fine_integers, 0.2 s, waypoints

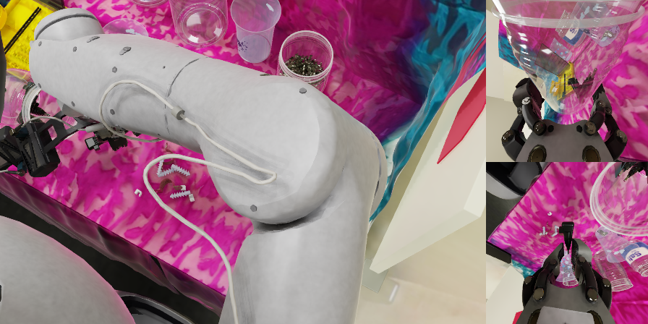R 317 139 163, 1 9 -100, 57 81 8, 14. L 298 325 104, 99 9 -10, -3 -59 -81, 98. Camera 136 -182 946, 28 15 -95, 48 -88 0
31675,13946,16339,-9408,-29789,-1451,1364,29812,32514,10383,-17594,8120,-15214,9772

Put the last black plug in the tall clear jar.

31033,13920,19590,-15676,-27130,-1240,0,29817,32525,10397,-17597,8107,-15229,5703
